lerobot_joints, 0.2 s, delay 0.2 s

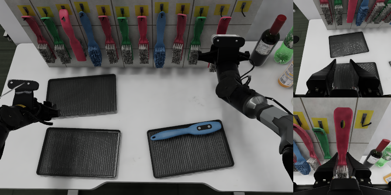R joints 24 106 -63 49 -30 -41, 511 -190 234, 97 0 -26, 0 -100 0, 23. L joints 13 73 -40 -21 29 31, 310 336 169, 56 -4 -83, -7 -100 1, 38. Camera -6 -2 853, 46 4 -89, 3 -100 -3
{"right_j1.pos": 23.6, "right_j2.pos": 106.3, "right_j3.pos": -62.5, "right_j4.pos": 49.1, "right_j5.pos": -30.2, "right_j6.pos": -40.7, "right_grip.pos": 23, "left_j1.pos": 12.9, "left_j2.pos": 72.7, "left_j3.pos": -39.9, "left_j4.pos": -20.9, "left_j5.pos": 28.7, "left_j6.pos": 31.5, "left_grip.pos": 38}

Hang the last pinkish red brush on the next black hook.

{"right_j1.pos": 23.1, "right_j2.pos": 109.2, "right_j3.pos": -64.9, "right_j4.pos": 49.1, "right_j5.pos": -30.1, "right_j6.pos": -40.7, "right_grip.pos": 0, "left_j1.pos": 12.9, "left_j2.pos": 72.7, "left_j3.pos": -39.9, "left_j4.pos": -20.9, "left_j5.pos": 28.7, "left_j6.pos": 31.5, "left_grip.pos": 38}
